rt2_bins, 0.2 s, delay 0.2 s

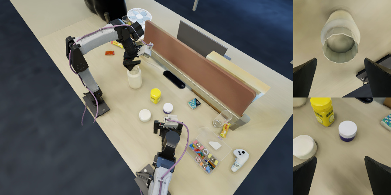R 229 -111 133, 64 72 -27, 74 -67 0, 86. L 287 286 212, 20 -20 -96, -69 -72 1, 87. Camera -23 -273 877, 30 41 -86, 79 -61 -1

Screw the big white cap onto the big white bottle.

0 128 128 128 128 128 128 0 129 107 137 129 131 137 0
